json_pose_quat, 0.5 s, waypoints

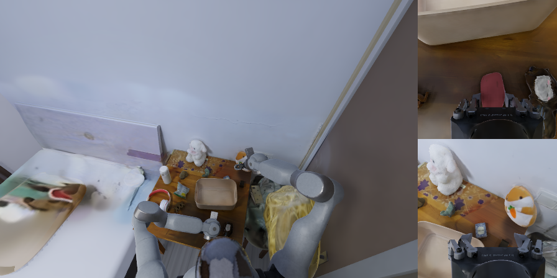R 647 -220 317, 53 11 -84, 19 -98 -1, 80. L 373 -17 16, 32 -10 -94, -29 -96 0, 44. Camera -63 31 1343, 69 -4 -72, -8 -100 -2
{"right": {"position": [0.647, -0.220, 0.317], "rotation": [0.030, -0.955, -0.089, -0.280], "gripper": 0.080}, "left": {"position": [0.373, -0.017, 0.016], "rotation": [0.025, 0.975, -0.146, 0.168], "gripper": 0.044}}

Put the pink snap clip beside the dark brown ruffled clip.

{"right": {"position": [0.647, -0.220, 0.318]}, "left": {"position": [0.373, -0.018, 0.015], "rotation": [0.026, 0.974, -0.149, 0.169], "gripper": 0.057}}
